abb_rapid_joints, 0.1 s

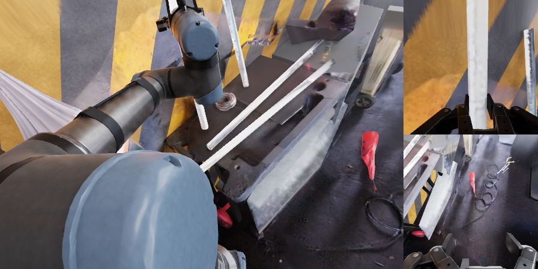R joints -72 -54 -113 -77 81 15, 376 -311 396, 46 -2 -89, 1 -100 3, 88. L joints -67 -90 -110 11 114 0, 590 474 494, 67 72 -17, 72 -69 -8, 31. Camera 72 8 736, 44 48 -76, 49 -84 -24
T_ROB_R: MoveAbsJ [-71.6,-53.7,-112.9,-77.3,80.6,14.9], vmax, fine, tool0;
T_ROB_R: g_MoveTo 87.6;
T_ROB_L: MoveAbsJ [-67.0,-90.5,-110.4,10.6,114.1,0.2], vmax, fine, tool0;
T_ROB_L: g_MoveTo 31.5;

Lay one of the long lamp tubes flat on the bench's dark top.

T_ROB_L: MoveAbsJ [-67.7,-90.9,-109.7,10.2,114.4,1.1], vmax, fine, tool0;
T_ROB_L: g_MoveTo 0.5;
